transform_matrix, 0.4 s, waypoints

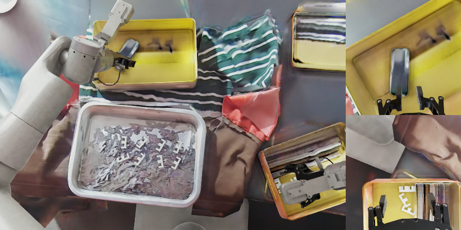R 214 -215 101, -17 37 -91, 91 41 0, 69. L 532 258 82, 40 -16 -90, -36 -93 1, 24. Camera 186 86 1000, 21 2 -98, 8 -100 0
right matrix: -0.378 0.910 -0.170 0.214 0.833 0.414 0.367 -0.215 0.404 -0.003 -0.915 0.101; gripper: 0.069
left matrix: 0.842 -0.362 0.401 0.532 -0.324 -0.932 -0.162 0.258 0.432 0.006 -0.902 0.082; gripper: 0.024

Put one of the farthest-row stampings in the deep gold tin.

right matrix: -0.378 0.910 -0.169 0.214 0.833 0.414 0.367 -0.215 0.404 -0.002 -0.915 0.101; gripper: 0.070
left matrix: 0.908 -0.244 0.341 0.454 -0.224 -0.970 -0.098 0.249 0.355 0.013 -0.935 0.108; gripper: 0.023
